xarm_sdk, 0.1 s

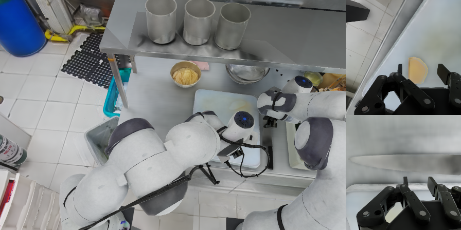R 536 -394 52, 0 4 -100, -100 6 0, 42. L 376 -198 58, 8 -7 -99, 86 52 3, 68. Camera -33 46 1083, 48 3 -88, 10 -99 2
right.set_servo_cartesian([536.1, -394.1, 51.9, -179.9, 2.1, -93.7])
right.set_gripper_position(403)
left.set_servo_cartesian([376.4, -198.0, 58.2, 178.4, 5.8, 120.9])
left.set_gripper_position(656)

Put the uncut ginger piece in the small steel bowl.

right.set_servo_cartesian([539.9, -390.6, 53.8, -180.1, 4.0, -92.8])
right.set_gripper_position(408)
left.set_servo_cartesian([385.8, -213.9, 45.5, 180.2, 5.8, 121.9])
left.set_gripper_position(657)
